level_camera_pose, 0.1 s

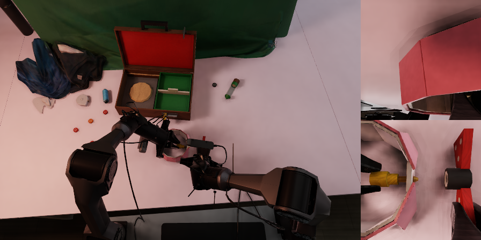R 60 877 242, 8 88 47, 99 0 -16, 9. L -37 873 296, 62 78 -9, 15 0 99, 16. Camera 903, -2 91 42, 100 2 0
R515719310508588547599500484009 L491718324562578491515500599016

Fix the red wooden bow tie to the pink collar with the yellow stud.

R515719310507588547599500484000 L493718324563577491515499599000
